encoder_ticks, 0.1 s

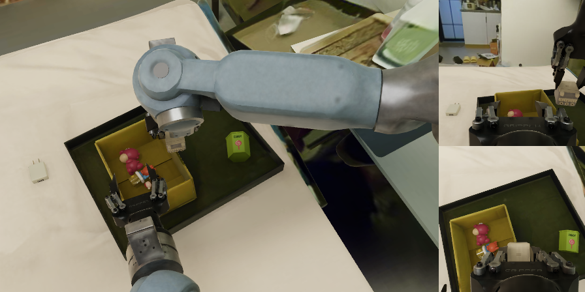R joints -152 -78 116 66 152 -20 74, 663 -18 184, 36 -7 -93, -20 -98 -1, 35. L joints 37 -63 16 -103 -48 19 -46, 622 83 175, 94 -9 -33, -8 -100 3, 59. Camera 186 104 892, 49 -22 -84, -41 -91 0
316,1163,3370,2796,3775,1818,2894,35,2472,1331,2225,876,1502,2266,1524,59

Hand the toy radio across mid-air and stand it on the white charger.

318,1154,3365,2796,3759,1810,2881,0,2467,1300,2246,885,1521,2263,1507,60
